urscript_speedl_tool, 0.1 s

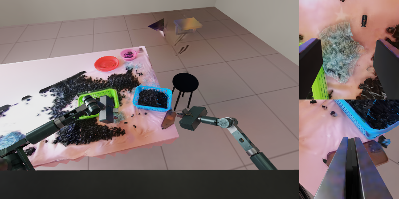R 187 727 412, -56 65 52, 68 1 73, 0. L -229 764 438, 23 94 26, 12 24 -96, 44. Base. Camera 911, 0 81 59, 100 0 0

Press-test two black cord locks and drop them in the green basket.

speedl(in_tool([0.075, -0.150, 0.069, 0.46, 0.05, -0.43]), a=5) # right
rq_move(255) # right
speedl(in_tool([0.150, 0.045, 0.038, -0.47, -0.17, 1.02]), a=5) # left
rq_move(115) # left
set_base([0.000, 0.000, 0.00])
